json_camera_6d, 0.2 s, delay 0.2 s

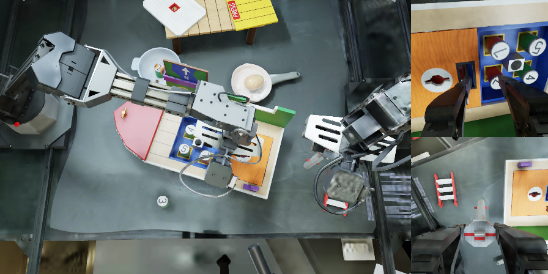R 246 29 629, 0 31 95, -94 -31 10, 38. L 37 19 773, -16 25 95, -95 -31 -8, 33. Camera 825, 1 -30 -95
{"right": {"position": [0.246, 0.029, 0.629], "rotation": [-0.329, 0.898, -0.294, -0.944, -0.314, 0.098], "gripper": 0.038}, "left": {"position": [0.037, 0.019, 0.773], "rotation": [-0.280, 0.915, -0.291, -0.946, -0.314, -0.076], "gripper": 0.033}}

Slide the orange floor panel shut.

{"right": {"position": [0.246, 0.029, 0.629], "rotation": [-0.329, 0.897, -0.294, -0.944, -0.314, 0.097], "gripper": 0.027}, "left": {"position": [0.039, 0.022, 0.779], "rotation": [-0.285, 0.914, -0.288, -0.945, -0.318, -0.074], "gripper": 0.032}}
